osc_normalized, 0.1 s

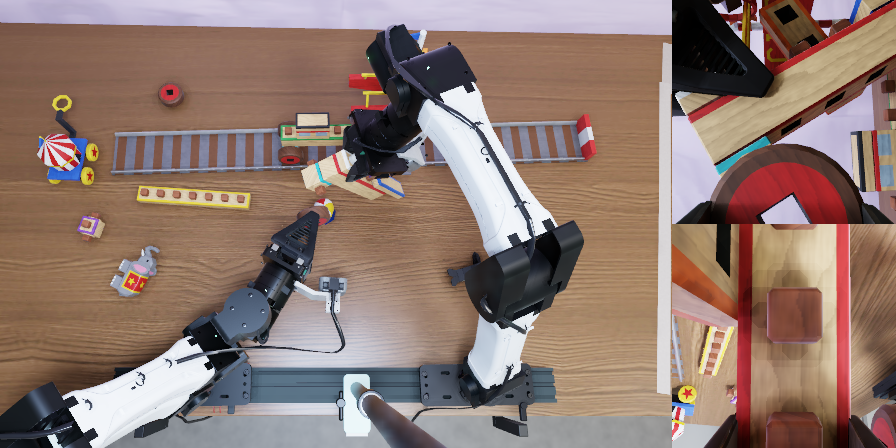R 334 -18 222, -14 47 -87, -96 -28 0, 31. L 245 42 207, 87 -48 -5, -3 6 -100, 51. Camera 40 21 912, 28 -2 -96, 0 -100 2

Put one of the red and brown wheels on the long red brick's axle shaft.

[0.000, 0.000, 0.000, 0.000, 0.000, 0.000, 1.00, 0.012, -0.016, 0.015, -0.007, -0.004, 0.000, 0.79]
